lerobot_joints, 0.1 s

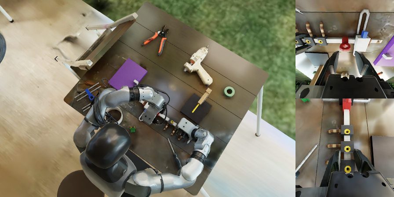R joints -71 -54 64 41 34 -11 73, 318 -131 17, -2 65 -76, 100 4 0, 30. L joints -123 26 -115 33 -14 -38 -64, 318 9 78, 11 2 -99, -4 100 2, 41. Camera 51 -151 1237, 23 19 -96, 61 -79 -1
{"right_j1.pos": -70.7, "right_j2.pos": -53.6, "right_j3.pos": 64.3, "right_j4.pos": 40.5, "right_j5.pos": 34.5, "right_j6.pos": -11.2, "right_j7.pos": 73.2, "right_grip.pos": 37, "left_j1.pos": -122.7, "left_j2.pos": 26.1, "left_j3.pos": -114.7, "left_j4.pos": 32.8, "left_j5.pos": -13.7, "left_j6.pos": -37.9, "left_j7.pos": -63.9, "left_grip.pos": 50}

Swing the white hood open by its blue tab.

{"right_j1.pos": -70.7, "right_j2.pos": -53.5, "right_j3.pos": 64.5, "right_j4.pos": 40.7, "right_j5.pos": 34.4, "right_j6.pos": -10.7, "right_j7.pos": 73.1, "right_grip.pos": 0, "left_j1.pos": -128.5, "left_j2.pos": 36.0, "left_j3.pos": -115.8, "left_j4.pos": 13.7, "left_j5.pos": -12.3, "left_j6.pos": -30.1, "left_j7.pos": -61.3, "left_grip.pos": 31}
